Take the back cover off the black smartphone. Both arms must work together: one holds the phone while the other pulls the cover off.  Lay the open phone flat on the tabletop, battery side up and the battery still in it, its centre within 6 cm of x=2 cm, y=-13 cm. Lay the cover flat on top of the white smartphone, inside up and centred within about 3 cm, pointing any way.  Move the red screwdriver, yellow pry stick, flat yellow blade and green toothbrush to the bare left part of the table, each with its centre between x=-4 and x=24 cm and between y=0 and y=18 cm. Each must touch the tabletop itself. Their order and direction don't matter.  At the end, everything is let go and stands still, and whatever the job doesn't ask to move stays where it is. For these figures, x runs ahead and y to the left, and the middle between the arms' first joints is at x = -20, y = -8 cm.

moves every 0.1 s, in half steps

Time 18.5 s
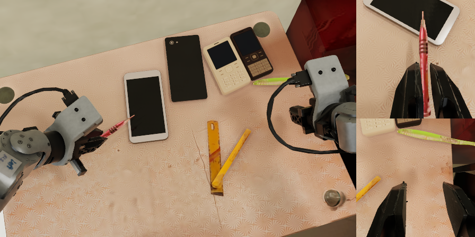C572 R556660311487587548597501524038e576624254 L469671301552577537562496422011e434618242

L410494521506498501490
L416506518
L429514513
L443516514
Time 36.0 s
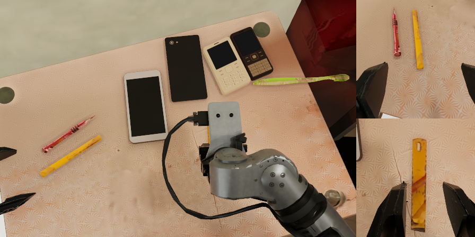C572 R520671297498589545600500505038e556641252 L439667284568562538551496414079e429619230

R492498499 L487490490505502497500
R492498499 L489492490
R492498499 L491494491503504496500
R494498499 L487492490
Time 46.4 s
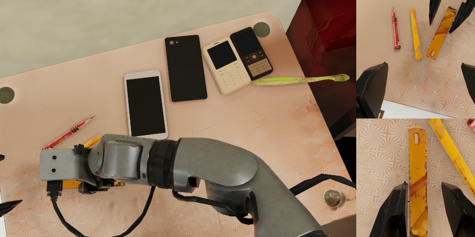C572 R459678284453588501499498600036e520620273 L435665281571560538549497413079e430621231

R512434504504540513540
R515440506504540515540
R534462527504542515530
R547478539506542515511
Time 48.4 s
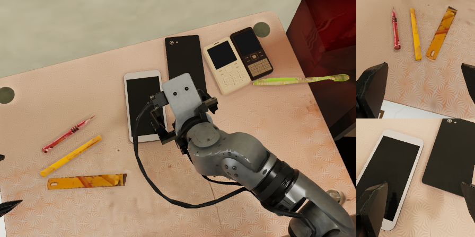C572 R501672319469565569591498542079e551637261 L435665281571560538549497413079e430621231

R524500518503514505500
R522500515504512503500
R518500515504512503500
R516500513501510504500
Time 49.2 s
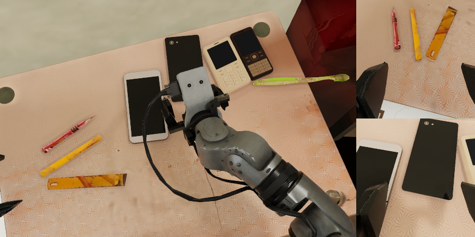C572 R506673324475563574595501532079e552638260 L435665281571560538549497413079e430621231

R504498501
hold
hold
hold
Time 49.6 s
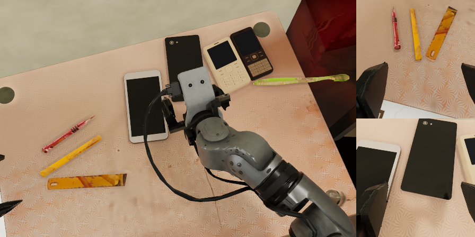C572 R507673324475563574595501531079e552638259 L435665281571560538549497413079e430621231

hold
hold
hold
hold
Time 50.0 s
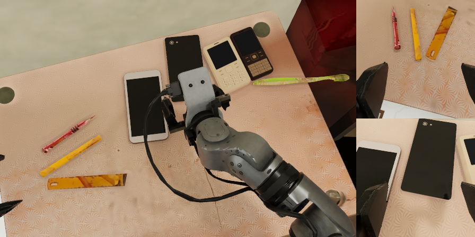C572 R507672324475562574595501531079e552638259 L435665281571560538549497413079e430621231

hold
R502516510
R504528517
R505536519
R500526512
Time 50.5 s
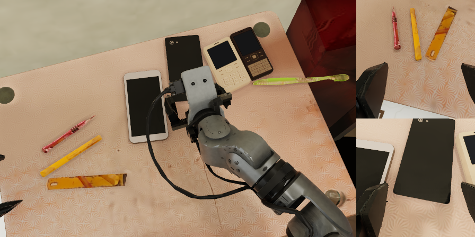C572 R508676326476562574595501530079e551638260 L435665281571560538549497413079e430621231

R497520506
R496516501
R494516499
R496516499
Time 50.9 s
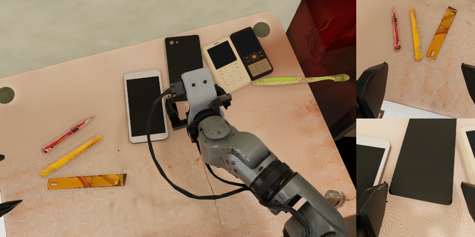C572 R508679327476562574595501530079e550638260 L435665281571560538549497413079e430621231

R496514499
R496512499
R498510500500506498500
R498506502500512498500
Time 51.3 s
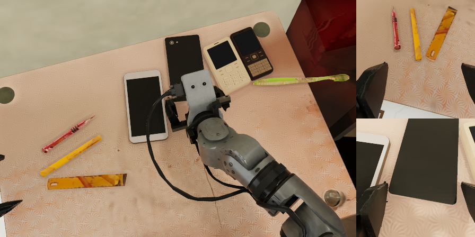C572 R508681327477562575596501528079e548639259 L435665281571560538549497413079e430621231

R499504504500516498500
R505502507500516498500
R505504507500516498500
R505504507498518498500
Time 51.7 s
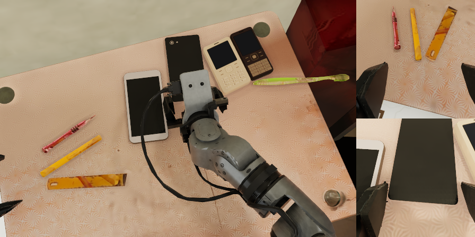C572 R508681328485562577598501519079e545639259 L435665281571560538549497413079e430621231

R503504505498512498500
R504504501
R502504498
R500504498
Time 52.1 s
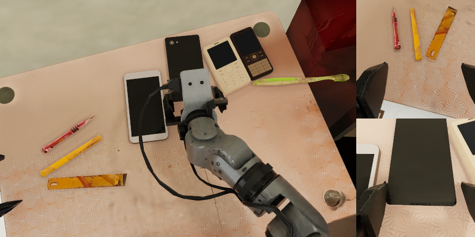C572 R509681328488562578599501514079e544639259 L435665281571560538549497413079e430621231

R498504498
R498504498
R498504498
R498504498
R498504498
R498504498
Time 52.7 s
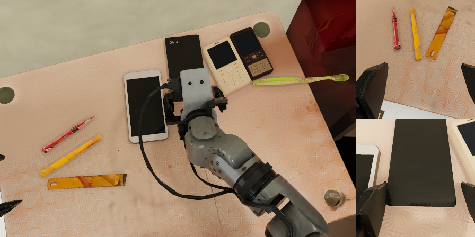C572 R509681329489562578599501514079e544639260 L435665281571560538549497413079e430621231

R498504498
R499504496
R499502496
R499502496
R501502496
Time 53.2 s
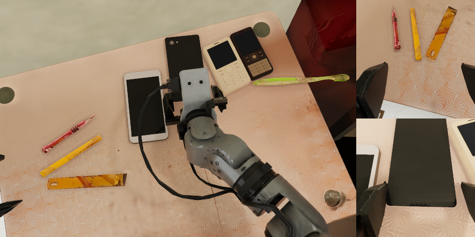C572 R508681329489562578599500514079e544639260 L435665281571560538549497413079e430621231

R500502498
hold
hold
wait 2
R502502498500500500460
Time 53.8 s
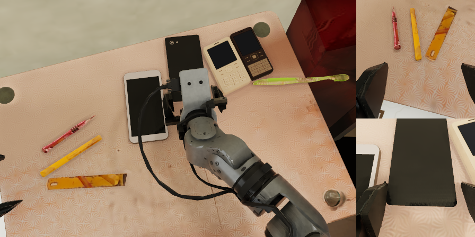C572 R508681328488562578599500515075e544639260 L435665281571560538549497413079e430621231

R502502498500500500460
R504502501500500500460
R504502501500500500460
R504502501500500500460
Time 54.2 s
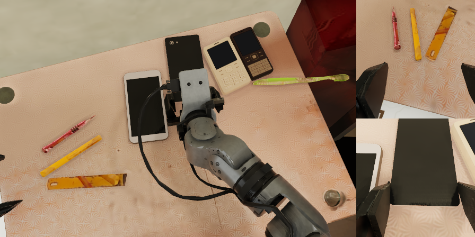C572 R508681328487562578599501516071e544640259 L435665281571560538549497413079e430621231

hold
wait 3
R504476486504502501490
R506452473508500501490
R502430462510494502490
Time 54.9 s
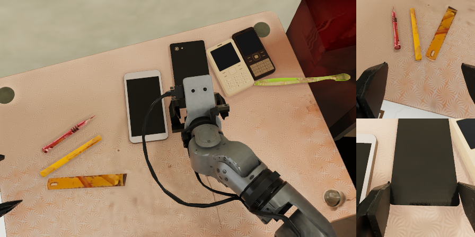C572 R511680324490563577599498515071e548640257 L435665281571560538549497413079e430621231

R493412467515488506490
R486420474517474511490
R486442472513462510490
R490462474507456509490
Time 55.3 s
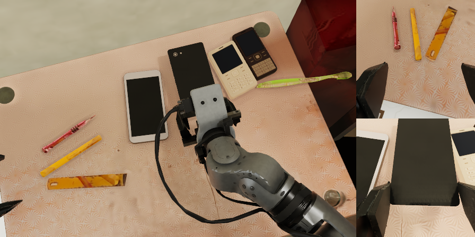C572 R513672317478560577595496530071e558639253 L435665281571560538549497413079e430621231

R484470473504452511490
R484474475504452511490
R487476478505454509490
R485474479506454511490
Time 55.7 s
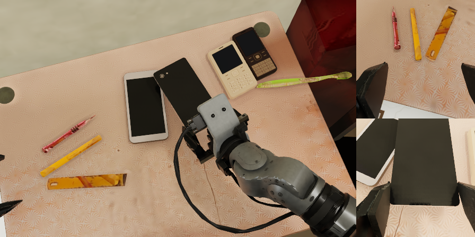C572 R513672310457562565583500556071e568634252 L435665281571560538549497413079e430621231

R491474482509454509490
R493476483509454509490
R493476483509454509490
R495478483507456507490
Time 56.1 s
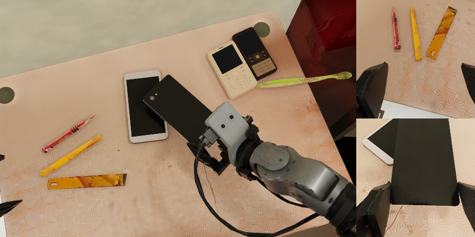C572 R513672305441561552567502574071e573629252 L435665281571560538549497413079e430621231

R499482482507456505490
R497484481507454505490
R499484482507454505490
R499488482507454505490
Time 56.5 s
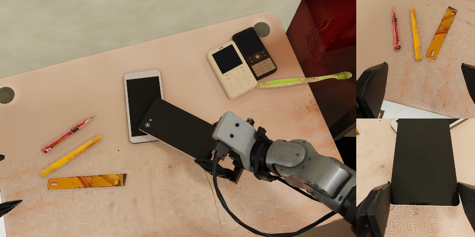C572 R514673298428562531542504591071e576625252 L435665281571560538549497413079e430621231

R500488484509452505490e499496506
R500490486509456505490 L531500499500506500500
R500490490510462503490 L561500499500510500500
R499486496510468503490 L581502496500514500500
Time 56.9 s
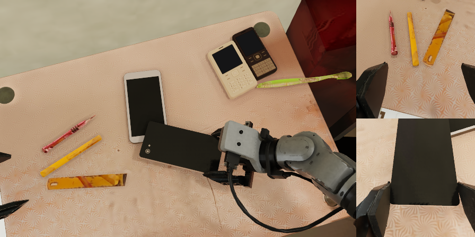C572 R516675293423562512519504598071e576625253 L440665281571560536547498412079e428619228

R497490493507468505490 L590506495498514498500
R500494490508468503490 L590506495498514498500
R499494492508468503490 L584506495498514498500e496482501
R500494490508468503490 L584506495498514498500e497486506
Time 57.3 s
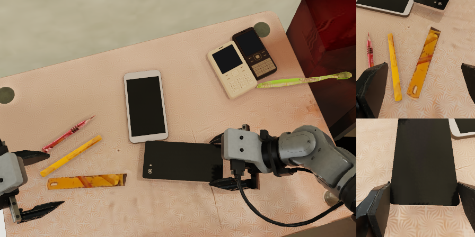C572 R517677289422563498501504600071e574625255 L455665281575559530539498408079e427616226

R498496490505468505490 L583502497500512498500
R500498490506468503490 L584504493498512498500
R501506494506474503490 L584502495500514500500
R501512496508478503490 L585502497500514500500
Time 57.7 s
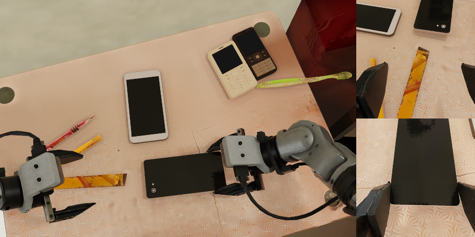C572 R517679286423563486485505599071e572627257 L466666280577558526534497406079e427615228

R498516498508482503490 L585502497500514498500
R499508504508488503490 L585504497500514500500
R503506507504494501490 L585506499500514500500
R503506507 L583508499500512500500
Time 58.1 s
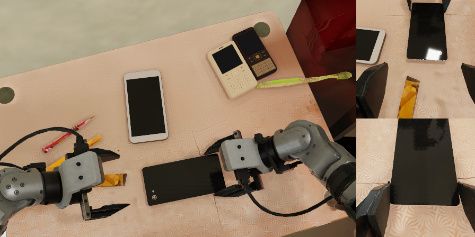C572 R517681285423561481477502597071e569629258 L483667280579558519526497403079e430618233

R503506505 L578514504500508500500
R503504505 L576520508
R502504502 L574520507502506500500
R504504503 L550514506
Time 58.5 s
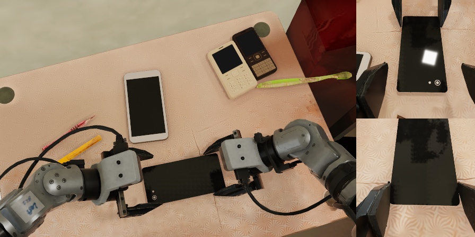C572 R516681286423561481477502597071e568629258 L495670281580557516522496403079e434622238

R504504503 L539514508
R504504503 L533514509
R504504503 L537512508
R504504503 L527510508
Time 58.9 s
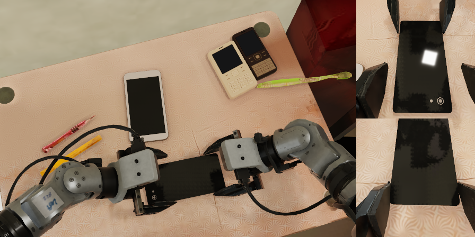C572 R516681286423561481477501597071e568629258 L501673282580558516522496403079e437625241

R504504503 L525508506
R502504502 L523506506
R504504503 L521504505
R504504503 L521502505
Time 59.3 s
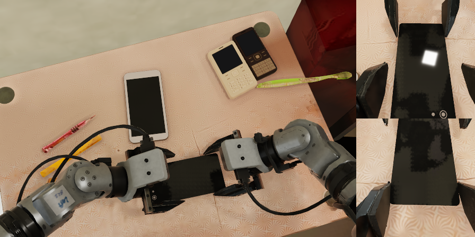C572 R516681286423561481477501597071e568629258 L504674283580558516522496403079e439627243

R504504503 L521502505
R504504503 L519502505
R504504503 L514500504
R504504503 L508496501
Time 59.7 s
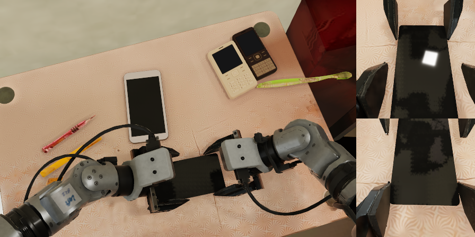C572 R516681286423561481477501597071e568629258 L506676283580558516522496403079e441628244

R504504503 L508494501
R504504503 L508494501
R502504502 L508494499
R504504503 L506494499
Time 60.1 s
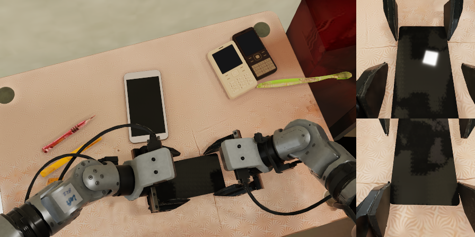C572 R516681286423561481477501597071e568629258 L507675283580558516522497402079e441628244

R504504503 L504496501
R504504503
R504504503
R504504503
R504504503
R504504503500500498514 L514506500
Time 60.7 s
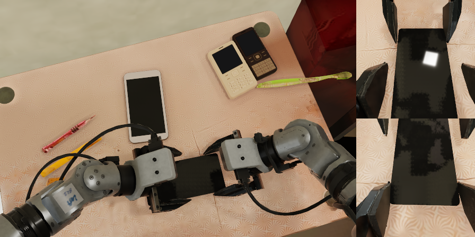C572 R516681286423561481477501597071e568629258 L507675283580558516521497402079e441628244

R502504502500500498510 L524512500
R502504502500500498509 L528516500500498500500
R503504505 L512516498
R506504503499502504500 L503518494
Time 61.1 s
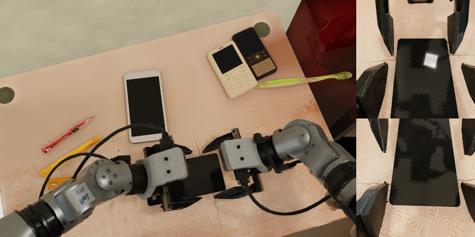C572 R516681285423561480476501597079e568629258 L512675284581557517522498402079e444630245

R506506503497504508500 L497522493
R508506503496506512500 L497526493
R508508501494506513500 L499526492
R508508501497506508500 L497526491
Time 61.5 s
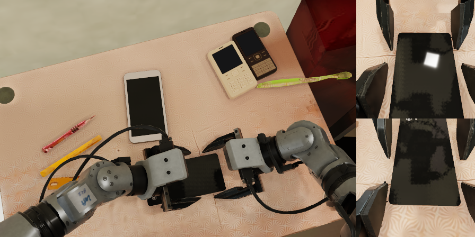C572 R516681285418554480476501597079e566631258 L511678285580557518523499403079e445631245

R508508501 L497524493495500503500
R508508499 L495522493
R508508499 L497516491
R508508501 L497512491
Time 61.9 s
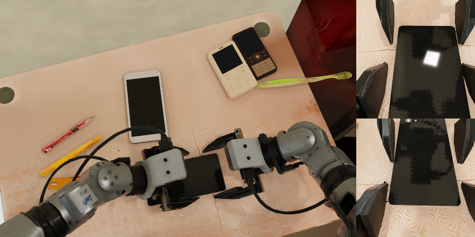C572 R516681285417553480477501597079e565632258 L511681285579558518523498403079e446632245

R508508501 L502508490
R508508499 L502508490
R508508501 L500508490
R508508501 L500508490
R508508499 L499506492
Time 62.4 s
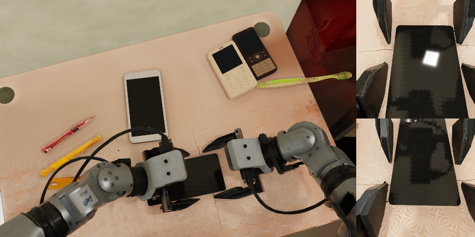C572 R516681286417553480477501597079e565632258 L511681285579558517523498403079e446632245

R508508501 L499506496
R508508501 L499506496
R508508499 L499506496
R508508501 L499504496
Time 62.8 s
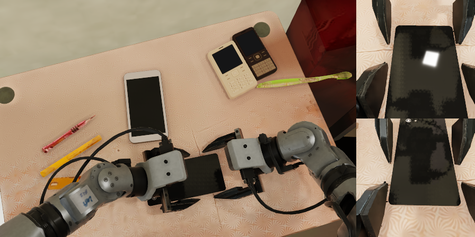C572 R516681286417553480477501597079e565632258 L511681284580558517523498403079e446632245

R508508501 L499504496
R508508501 L499504496
R508508499 L498504498
R508508501 L498504498
R508508501 L498504498
R508508499 L498504498
R506498501 L498504498500500500485
R502488502498506500500 L498504498500500500485
R504490503 L498504498500500502491
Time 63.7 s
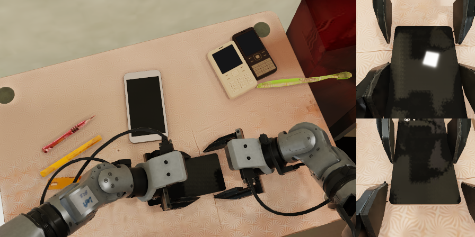C572 R517681285418554481479502598079e566631258 L511681284580558518523498403071e446632245

R501492504 L498504498500500502494
R499492504 L489518494497500508494
R499494504 L481526493494498511494
R499494504 L475534492494498513504
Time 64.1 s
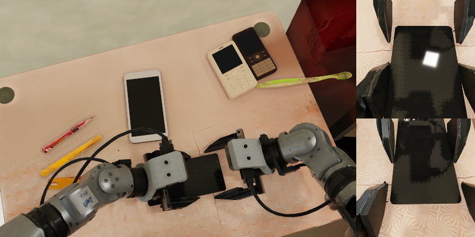C572 R517681285418554482480503598080e567631257 L511681284580558518523498403071e446632245

R499494504 L477532492494498513500
R501494504 L473536490492498515500
R499494504 L471540490491498517500
R499494506 L468544487491498519500
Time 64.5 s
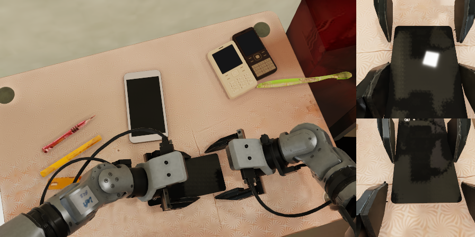C572 R517680285418554482480503598080e567631257 L511681284580558517522498403071e446632245

R499494506 L466548487489496521500
R499496504 L462554486488496523500
R497496504 L458558483486496524500
R497498504 L458558483486494524500
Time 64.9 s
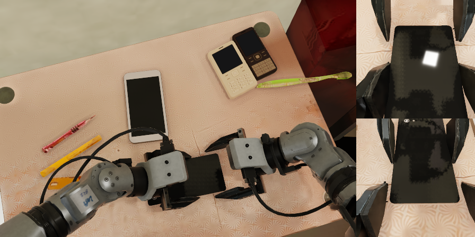C572 R517680286417553482480503598080e567631257 L511681284580558516521498402071e446632245

L458558483486494524500
L458558481486494524500
L458558481486494522500
L458558481486494522500
L458558481486494522500
